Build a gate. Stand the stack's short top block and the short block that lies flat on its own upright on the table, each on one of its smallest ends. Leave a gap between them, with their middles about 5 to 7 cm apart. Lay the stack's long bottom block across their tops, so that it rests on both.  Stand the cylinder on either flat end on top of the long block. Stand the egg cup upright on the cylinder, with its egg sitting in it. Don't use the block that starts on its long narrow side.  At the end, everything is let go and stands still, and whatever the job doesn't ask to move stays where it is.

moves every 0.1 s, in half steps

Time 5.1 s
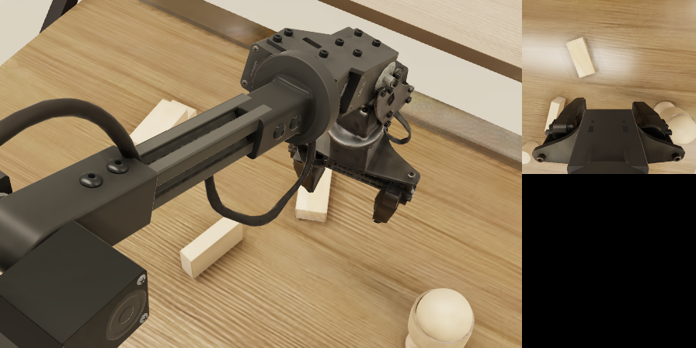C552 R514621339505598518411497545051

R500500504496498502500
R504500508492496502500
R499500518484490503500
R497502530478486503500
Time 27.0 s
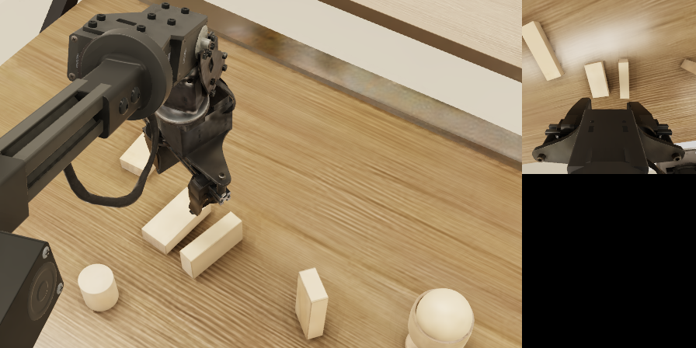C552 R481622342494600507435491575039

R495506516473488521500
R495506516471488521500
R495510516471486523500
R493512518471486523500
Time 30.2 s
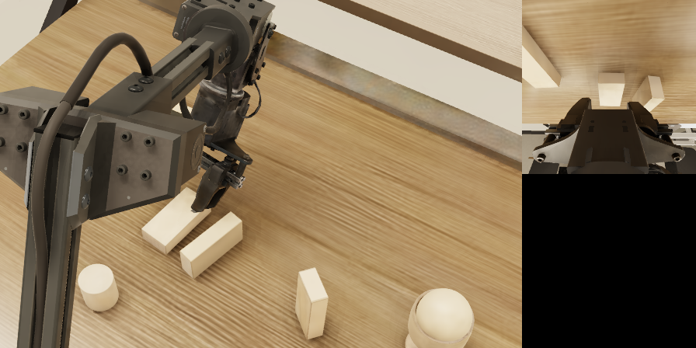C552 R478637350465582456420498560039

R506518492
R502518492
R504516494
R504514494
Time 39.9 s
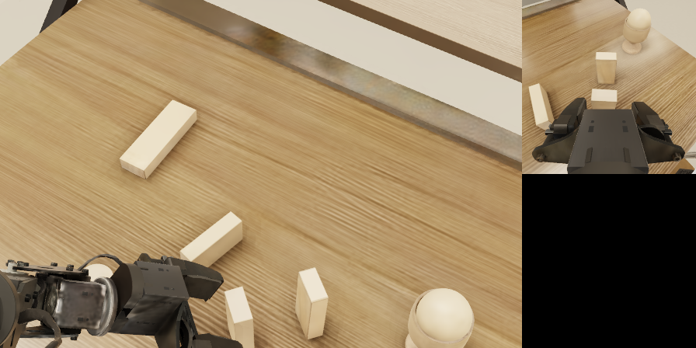C552 R490629317576560524466506594050

R490420538501492512500
R488420549495488518500
R485420557491486522500
R489428562491488524500
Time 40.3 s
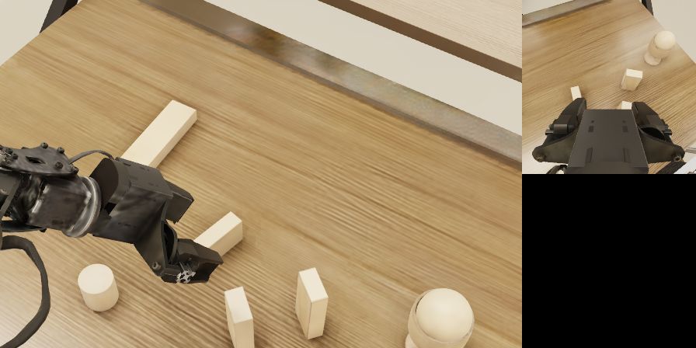C552 R485615328564572528452508587050

R489438562489488523500
R491456560487486523500
R491472560485486523500
R491492560481486521500
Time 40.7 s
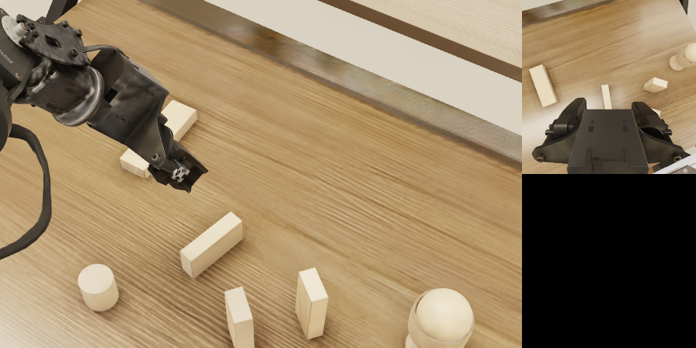C552 R481607340547584528439508579050

R491502560481486521500
R491520558481486523500
R493532560481484523500
R493544556481484521500
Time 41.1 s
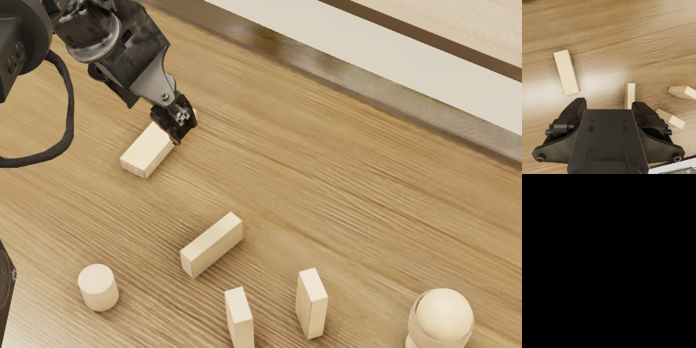C552 R476611352529593521427506568050

R496548552483486519500
R498540536485492513500
R498540538485492513500
R494546546485488517500
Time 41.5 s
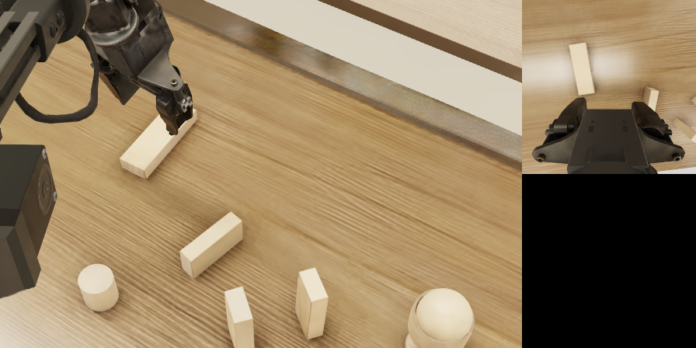C552 R473619360516598514420504560050

R498544538487490513500
R500546534487490513500
R496542536487490515500
R500542534487492511500
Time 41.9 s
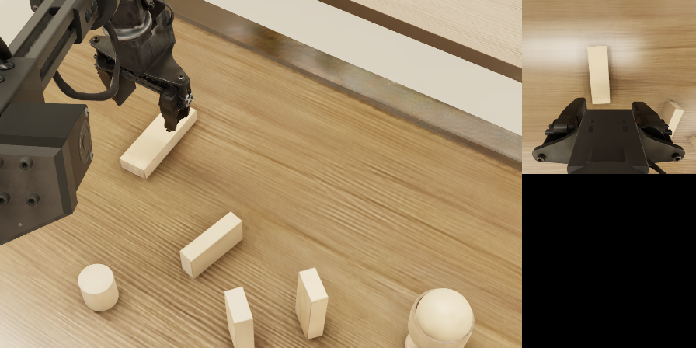C552 R471627367505600506415501553050

R503526520492496506500
R505522512496498506500
R503522512496498506500
R507524512496498504500
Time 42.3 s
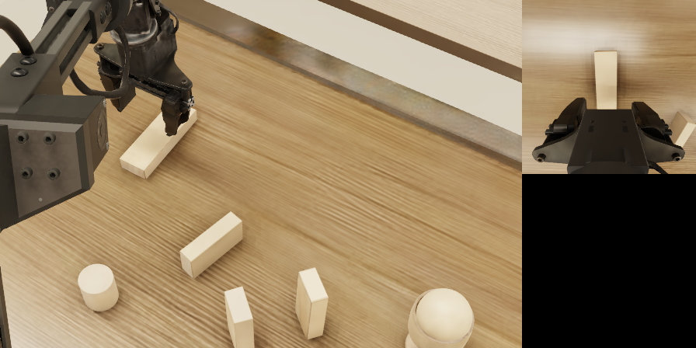C552 R470632370502600503413500550050

R506520510
R504516508498500504500
R508512508
R508512506
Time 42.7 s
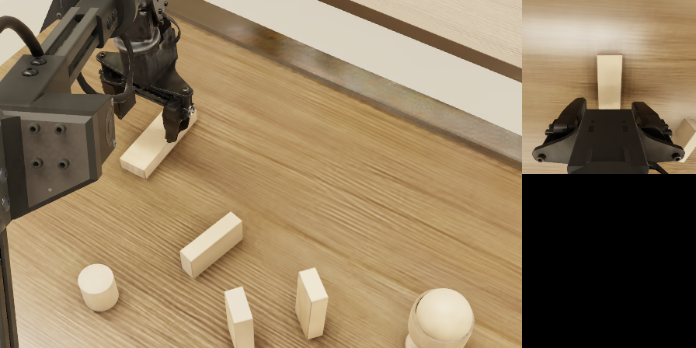C552 R470636371500600500413500549050

R508512504500500502500
R508512502
R508506504
R508500504
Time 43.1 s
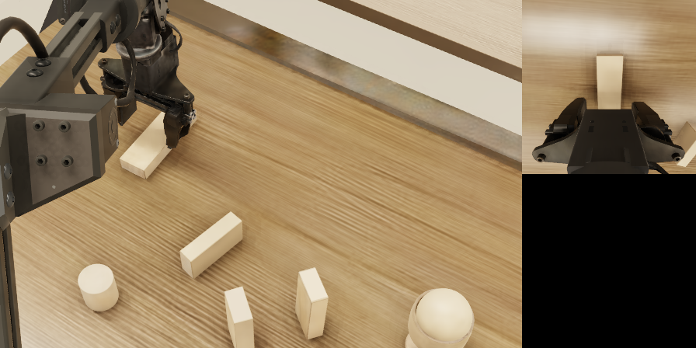C552 R470638371499600499413500549050

R508498502
R508498502
R508498502
R508498502
R508498502
R504500502
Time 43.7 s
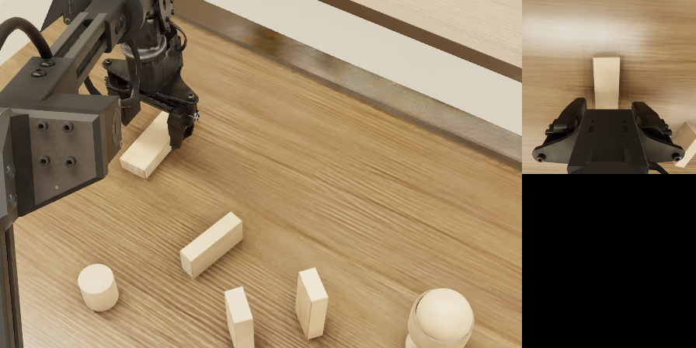C552 R471638371499600499413500549050

hold
hold
hold
R500506500
R502512498
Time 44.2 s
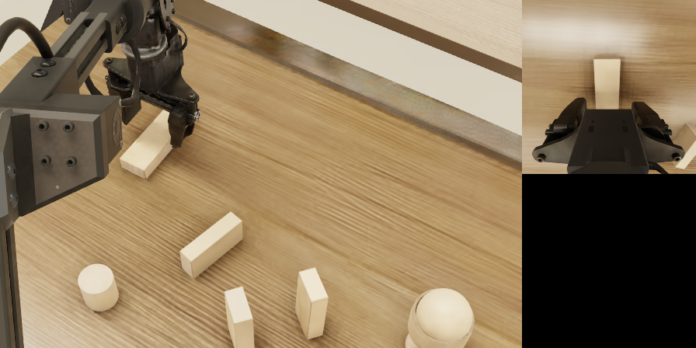C552 R471638371499600500413499549050

R502516496
R502512496
R500512498
R500516496
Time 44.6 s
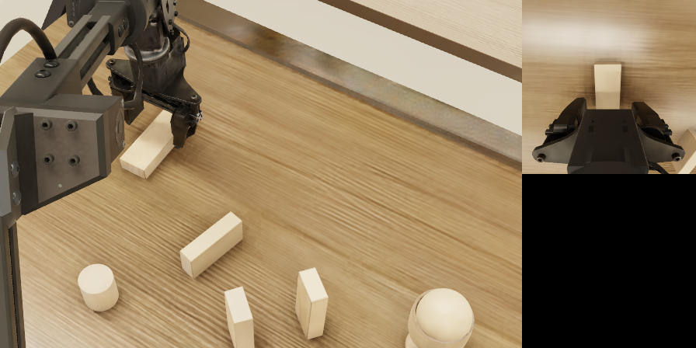C552 R471639372499600502413498549050

R500518494
R500516492
R500516492
R500518492
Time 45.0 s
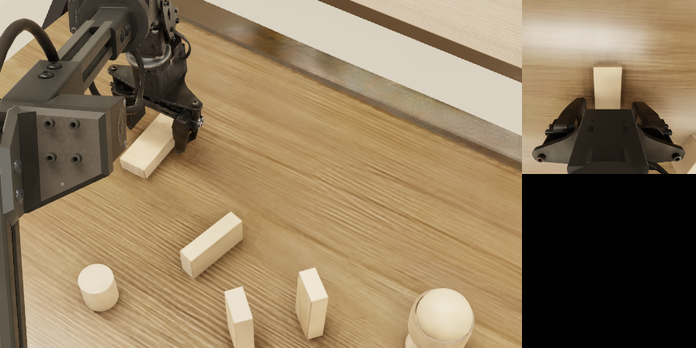C552 R471641372499600502413498549050

R500514492
R498510494
R498506494
R500504494
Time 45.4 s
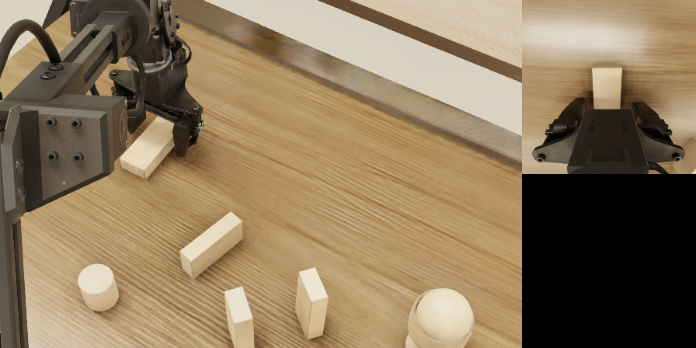C552 R471642372499600502413498549050

R500506494
R498504494
R498504494
R500502496
hold
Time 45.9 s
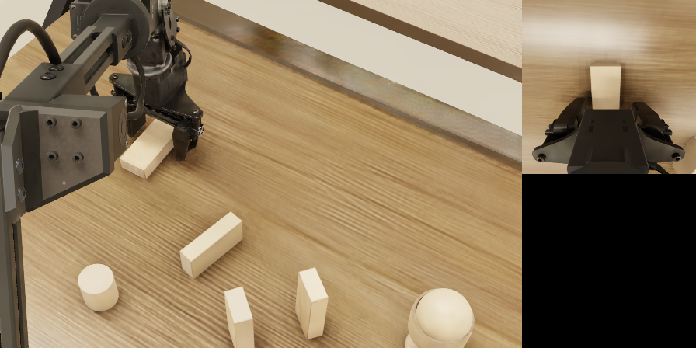C552 R471643371499600501413499549050

hold
R500500500500500500460
R498500500500500500460
R500500500500500500463
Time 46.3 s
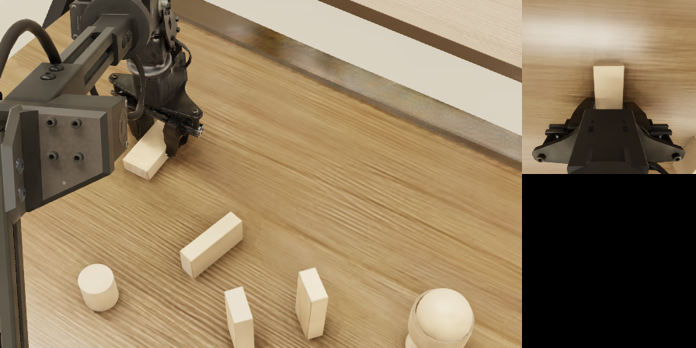C552 R471643371499600501413499549029

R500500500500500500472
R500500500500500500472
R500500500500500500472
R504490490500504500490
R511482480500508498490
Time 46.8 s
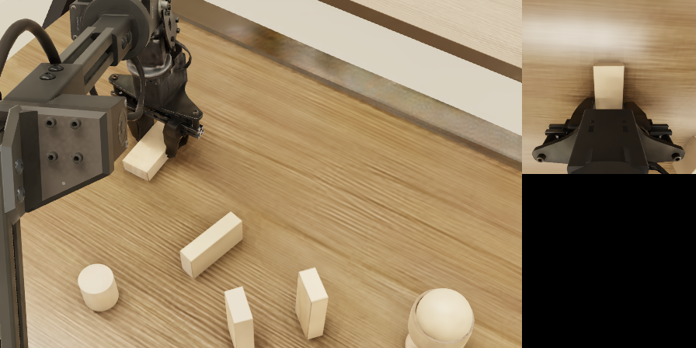C552 R471643371499600501413499549029

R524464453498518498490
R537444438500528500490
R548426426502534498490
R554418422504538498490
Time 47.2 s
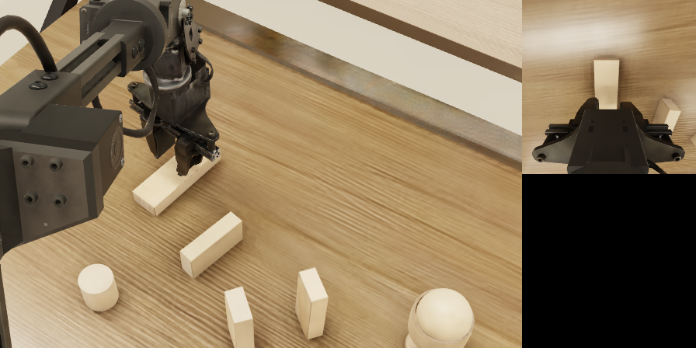C552 R478634358499600499424499565013

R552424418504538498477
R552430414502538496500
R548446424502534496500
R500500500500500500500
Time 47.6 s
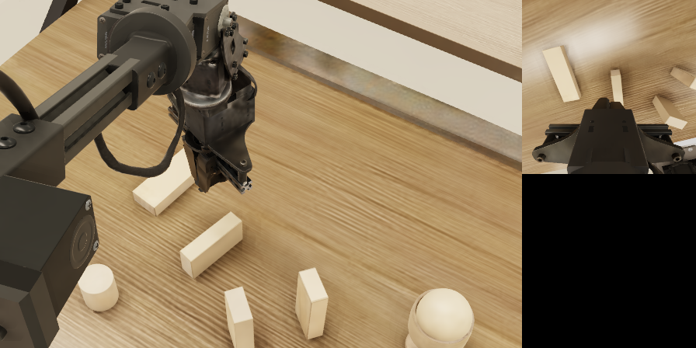C552 R486624344499600501439499580000

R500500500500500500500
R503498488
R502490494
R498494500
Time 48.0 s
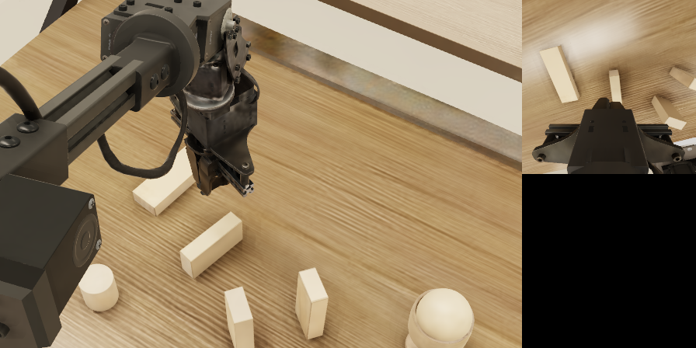C552 R486624344499600500439500579000

hold
R498496502
R491498514500494498540
R485500525500490498540
R474510543500482500540
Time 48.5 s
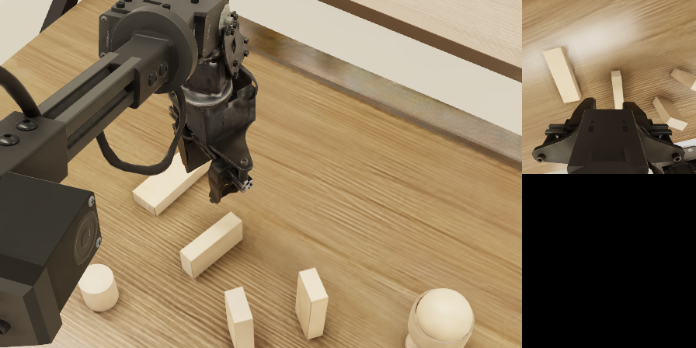C552 R485624346500600501438499578036

R463518560500472498521
R457526560498470498508
R472518537498482500500
R479522525500486500500
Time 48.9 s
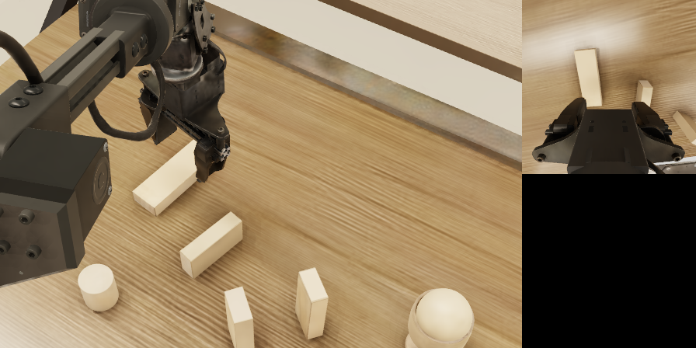C552 R480627354500600500428500569050

R485528525500488500500
R483530523498488500500
R485528523500488498500
R485522519500490498500
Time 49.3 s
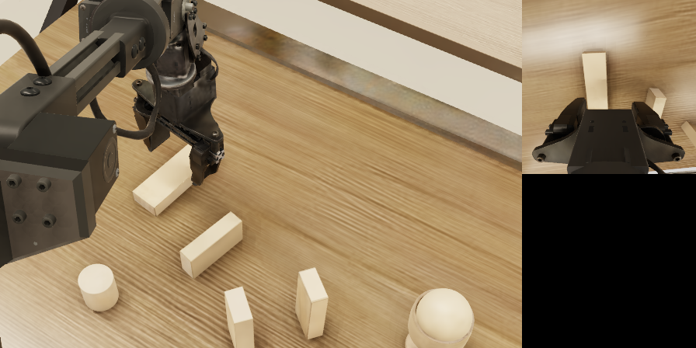C552 R478633357500600498424501565050

R489514518502492500500
R491514514502494500500
R496514510
R496516508
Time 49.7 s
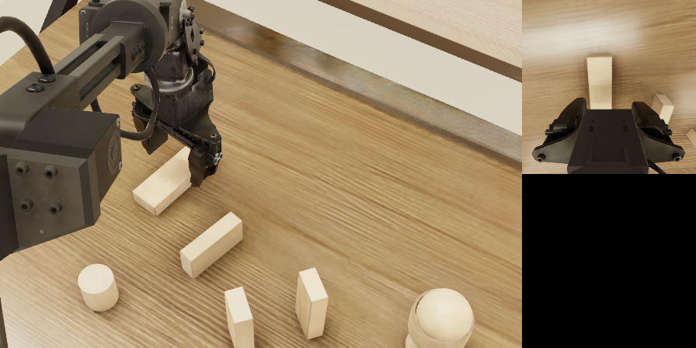C552 R478635358500600499423501564050

R496516506
R494514504
R494510504
R494506504
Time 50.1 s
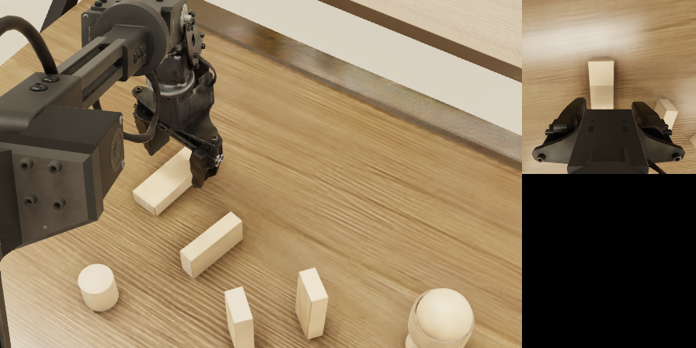C552 R478637359500600500423500564050

R494502504
R494502504
R494502504
R496502504
hold
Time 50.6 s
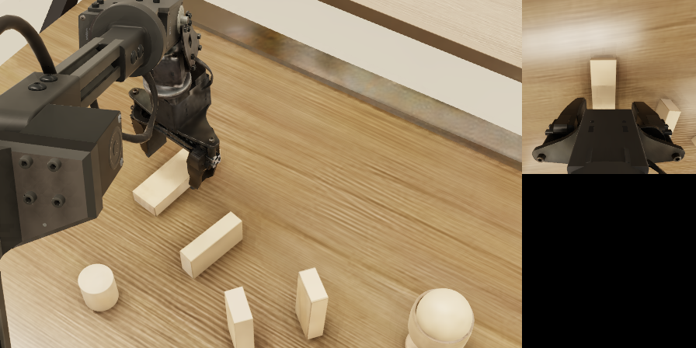C552 R477637359500600499422500563050

hold
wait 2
R500506500
R498512500
R498510500
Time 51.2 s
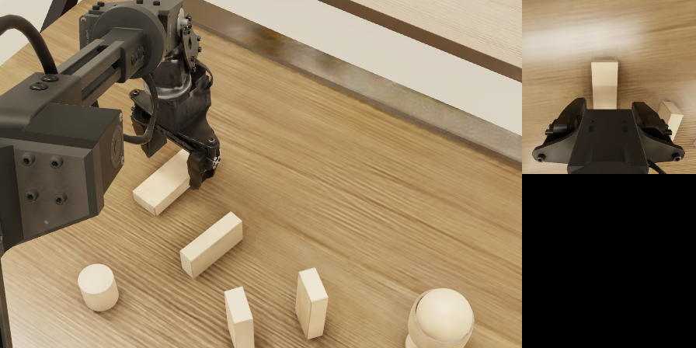C552 R477638360500600500422500563050

R498512500
R498514500
R498514498
R498516496
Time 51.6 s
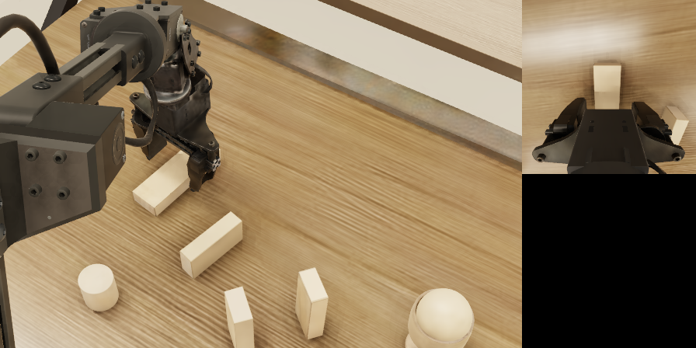C552 R477640361500600501422500563050

R498516496
R498514496
R500514496
R500514496
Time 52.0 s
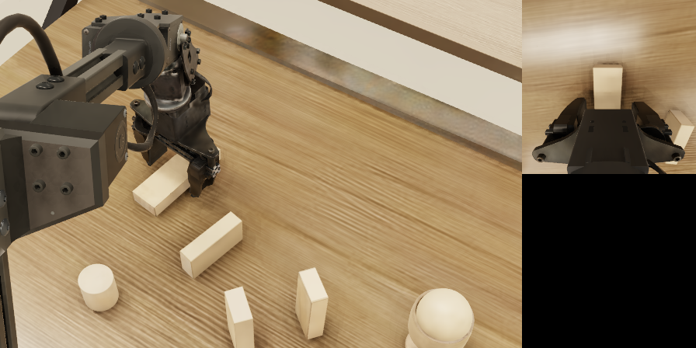C552 R477642361500600501422500562050

R500510496
R500506494
R500502496
R500504496
R500502496
hold
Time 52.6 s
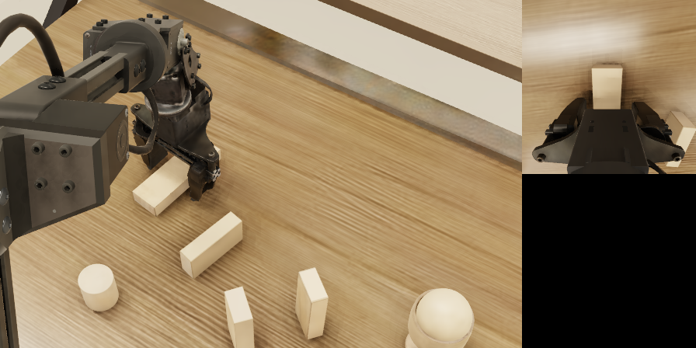C552 R477643360500600500422500562050

hold
hold
hold
R500500500500500500460
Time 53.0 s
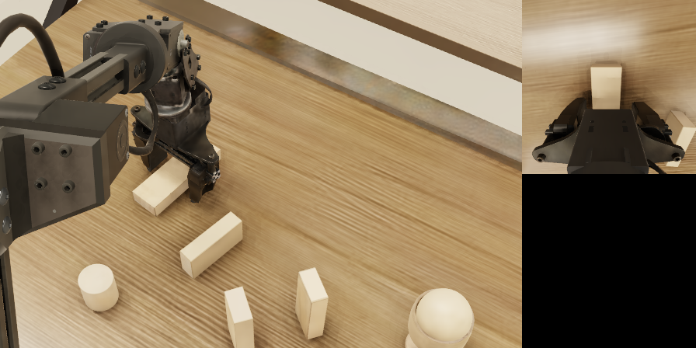C552 R477643360500600500422500562044

R500502500500500500460
R500500500500500500463
R500500502500500500472
R500500500500500500472
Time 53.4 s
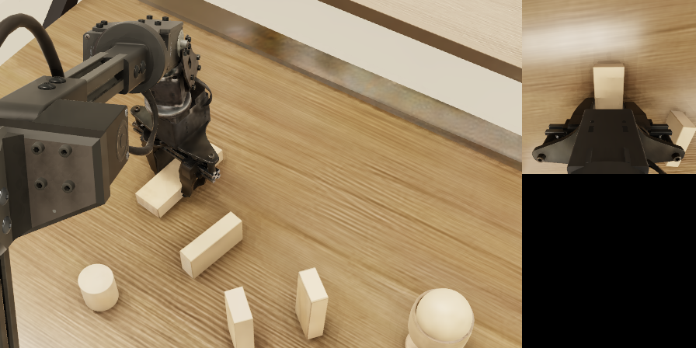C552 R476643360500600500422500562029

R500500500500500500472
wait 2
R506492490500504500490
R511482482500508500490
R524460457500518500490
R539442440500528498490
R549424432504534498490
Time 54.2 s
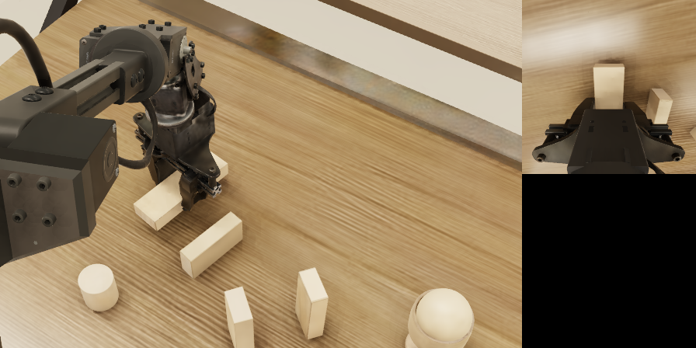C552 R479638352500600499428501570029

R558420423504538498490
R556434427502536498490
R549448436502532498490
R543460446502528498490
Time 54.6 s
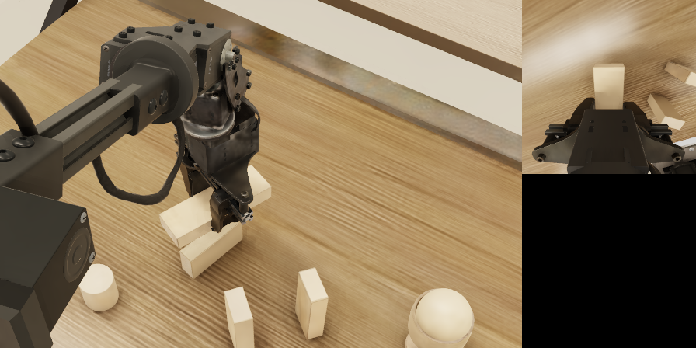C552 R487627339500600500444501583029

R543468442502530498490
R541474440502530500490
R539480444502526500490
R526486467502518498490
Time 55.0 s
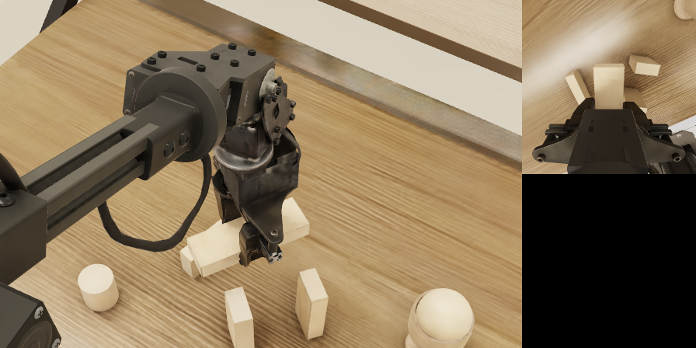C552 R494623329501600500457500590029

R521492471500516498490
R519498469500516500490
R522496467500516500490
R519496473502514498490
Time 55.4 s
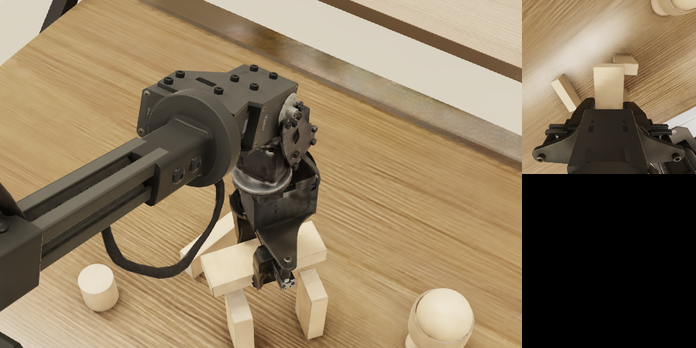C552 R497623324500600499464501593029

R517496479502512498490
R513500483500510500490
R511504486500508500490
R511508486500508498490
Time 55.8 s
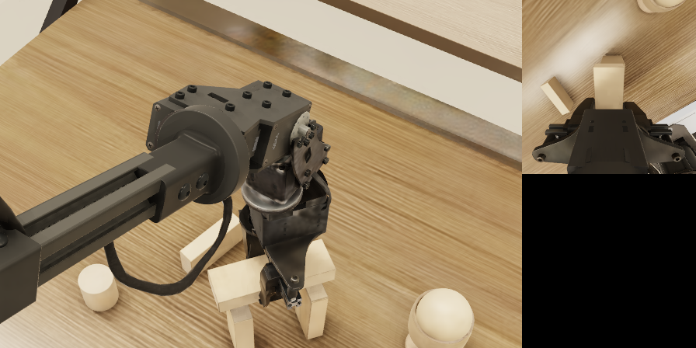C552 R498624322500600499468501595029

R508504490
R506502494
R504506496
R504504496
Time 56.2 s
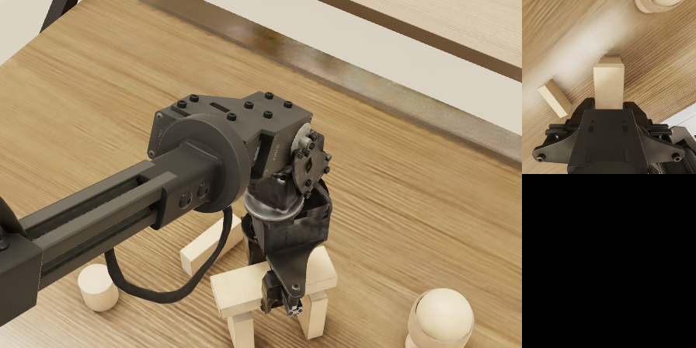C552 R498625321500600499469501595029

R504502496
R506500498
R504498498
R504498496
R504498496
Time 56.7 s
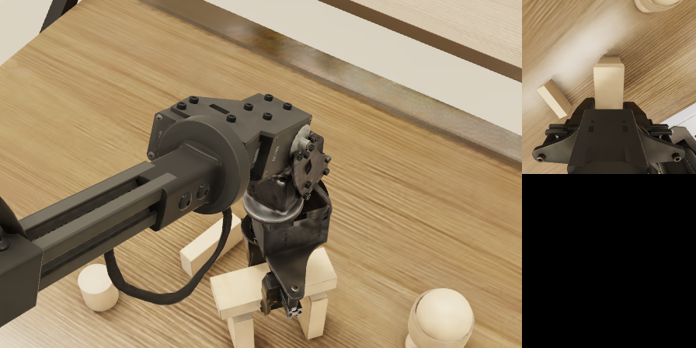C552 R498625321500600499470501595029

R504500498
R504500498
hold
hold
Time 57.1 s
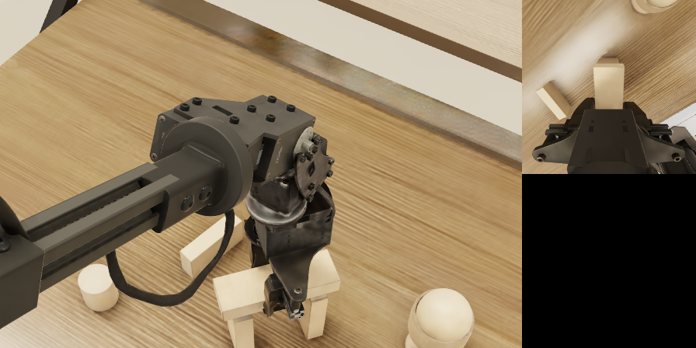C552 R499625321500600499471501596029

hold
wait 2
R498504502502500502490
R496508502504502502490
R496512500
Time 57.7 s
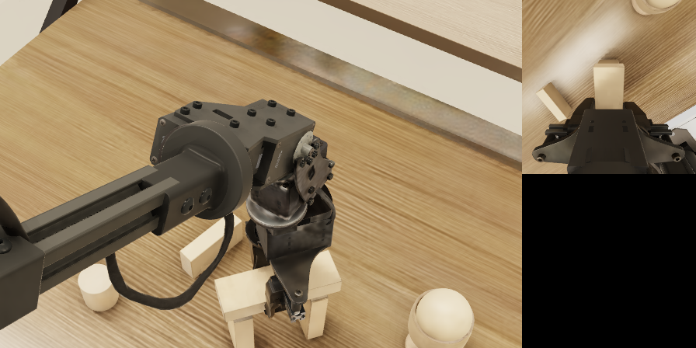C552 R499626321501600500471500596029

R496512500
R496510502
R496508500
R498508500
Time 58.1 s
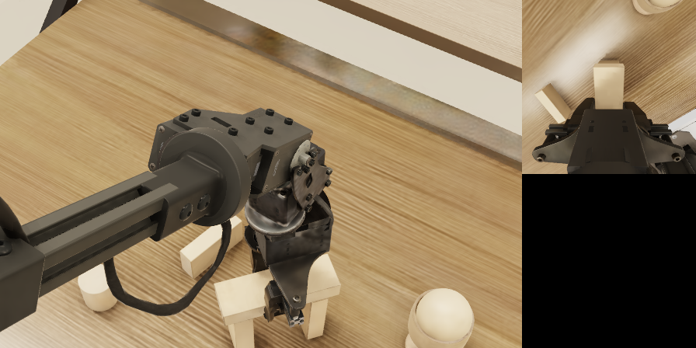C552 R499627321502600501471499596029

R498508502
R496506502
R496502502
hold
hold
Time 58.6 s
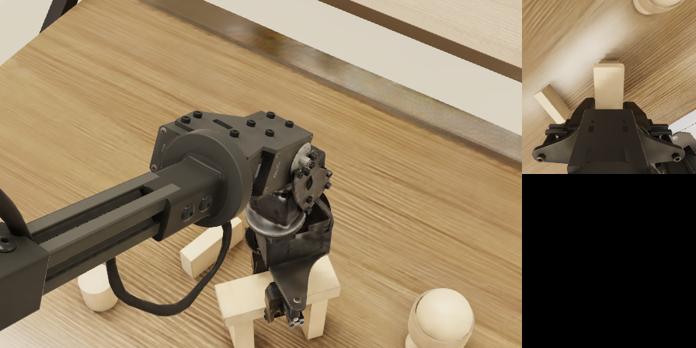C552 R499628321501600501471499596029

R498502500502500502523
R498502500500500502523
R500500500500500502519
hold
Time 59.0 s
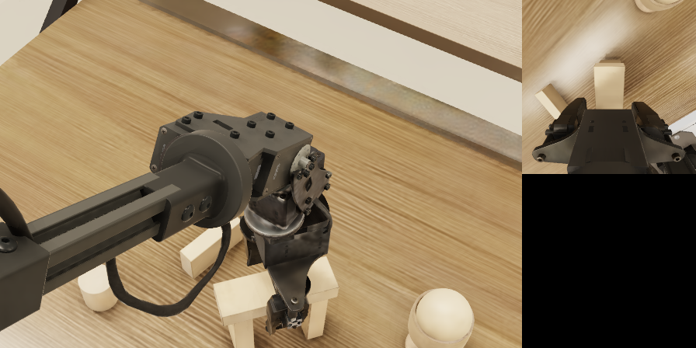C552 R499628321501600502472499596050

hold
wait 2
R500486500
R498474500
R482452505500504498500
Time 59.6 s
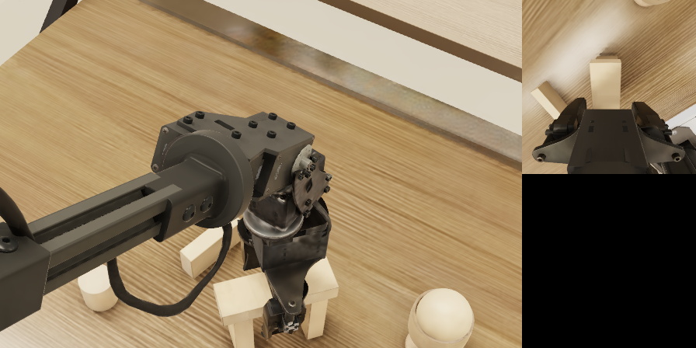C552 R498627319498600499474501596050

R467434512502508498500
R451442518504508496500
R435460523504508496500
R435474521502504498500
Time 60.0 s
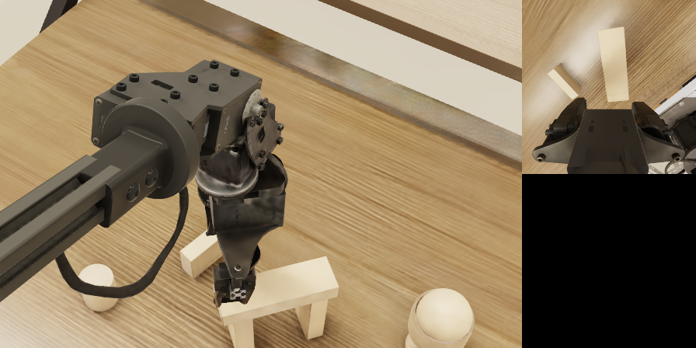C552 R489619322498600499484501599050

R433488519502502498500
R425498518502506498500
R427502519502504498500
R427516515500502500500
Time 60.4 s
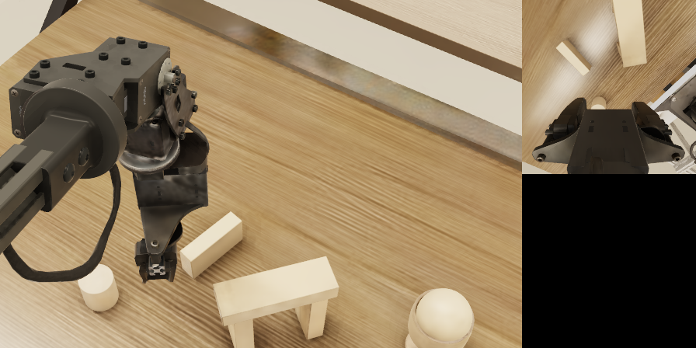C552 R477618325499600500492500600050

R427528513500504500500
R431530513500504500500
R456518506
R472526503
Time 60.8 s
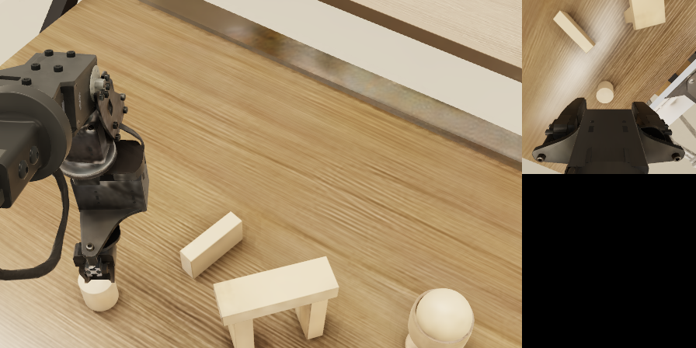C552 R467622328499600501496499600050

R476534503500500500500
R476536501498502500500
R480528499
R482522499
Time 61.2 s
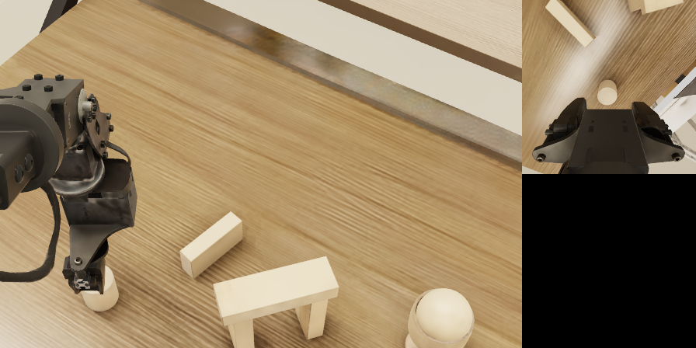C552 R464628328499600501498499600050

R484518501498500500500
R488512499
R492512500
R494514500
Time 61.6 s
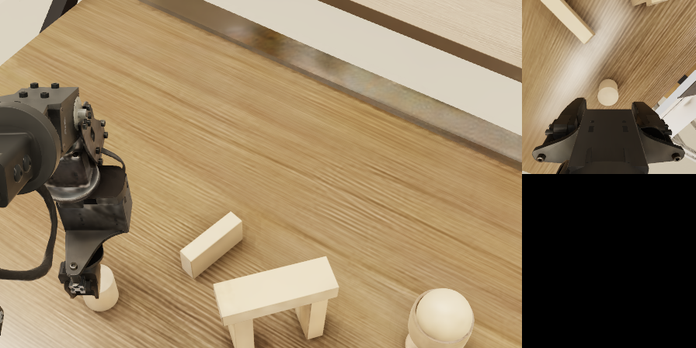C552 R463630329499600500499500600050

R492518498
R492518498
R494512498
R494506498
